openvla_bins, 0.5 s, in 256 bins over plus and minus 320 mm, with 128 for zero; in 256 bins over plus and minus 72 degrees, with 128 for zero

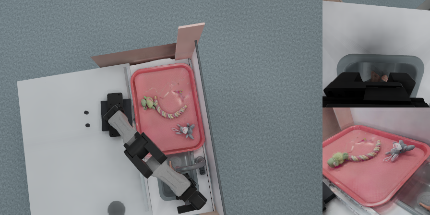R 84 322 1169, -1 27 96, -98 19 -7, 21. Camera 1168, 0 -11 -99

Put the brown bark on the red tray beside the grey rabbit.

87 107 111 127 130 135 0
